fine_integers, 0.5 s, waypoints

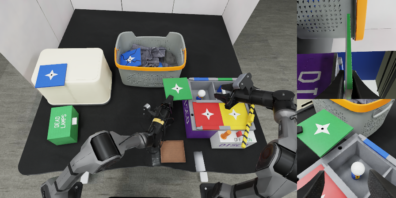R 397 -329 235, 54 62 -57, 75 -66 0, 53. L 407 -123 153, 92 -40 -2, -1 -6 100, 7. Camera -4 -7 857, 50 -2 -87, 1 -100 2
39669,-32915,23537,-22718,-10208,-11806,5335,40651,-12255,15295,14204,8771,9357,694

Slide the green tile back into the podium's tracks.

39691,-32940,23523,-22732,-10205,-11811,5436,41253,-13111,14727,14225,8914,9380,0
